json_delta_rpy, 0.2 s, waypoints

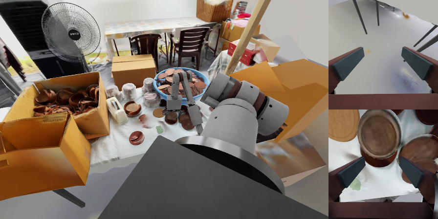R 343 -628 24, 1 0 -100, -83 -56 -1, 75. L 646 397 -81, 75 0 -66, 2 -100 2, 78. Base. Head -60 44. Camera 81 -52 727, 35 -62 -70, -87 -50 0

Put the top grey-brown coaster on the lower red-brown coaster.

{"right": {"position": {"x": 6.7, "y": -5.1, "z": -1.6}, "rotation": {"roll": -0.2, "pitch": 0.0, "yaw": -2.0}, "grip": 0.98}, "left": {"position": {"x": 0.0, "y": -0.1, "z": -0.2}, "rotation": {"roll": -0.1, "pitch": 0.0, "yaw": 0.0}}, "base": {"forward": -0.3, "left": 0.1, "turn_left": 0.0}}
